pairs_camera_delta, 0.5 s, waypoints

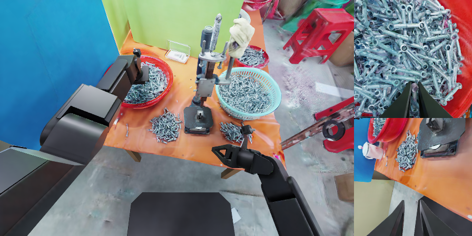R 142 115 561, -67 -12 73, 70 22 68, 22. L -158 -166 726, 9 15 98, 100 -1 -8, 10. Base. Camera 674, 0 -50 -87

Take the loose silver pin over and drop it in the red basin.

R: position x=+0 y=+0 z=+0 rotation rx=+0.0 ry=-0.1 rz=+0.0 grip=+1 | L: position x=+6 y=-3 z=-1 rotation rx=+0.2 ry=+0.5 rz=-0.1 grip=-10 | base forward=+0 left=+0 turn_left=+0.0
